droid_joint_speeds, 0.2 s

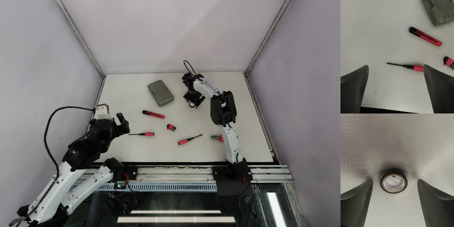R joints 24 140 119 -66 18 67, 448 -131 17, 21 -26 -94, -69 -72 4, 72. L joints -34 31 47 -52 -35 -29, 189 273 229, 88 8 -47, 16 -98 14, 88. Camera -120 2 851, 51 2 -86, 0 -100 -3

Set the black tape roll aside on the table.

[0.01, 0.01, -0.05, 0.02, 0.01, 0.00, 0.18, 0.00, 0.00, 0.00, 0.00, 0.00, 0.00, 0.00]
